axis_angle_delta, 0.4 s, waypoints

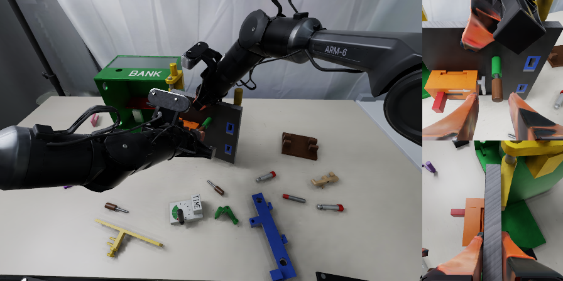R 409 18 205, 27 54 -80, 90 -44 1, 16. L 315 30 181, 77 -38 -51, -44 -90 -1, 31. Camera -14 -12 481, 72 0 -70, 0 -100 0

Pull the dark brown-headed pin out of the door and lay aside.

right position: -0.1 0.3 0.0; rotation: 0.56 0.30 -0.78 0.3; gripper: 0.0
left position: 1.1 -0.5 -0.4; rotation: 0.28 0.19 -0.94 0.6; gripper: 3.0
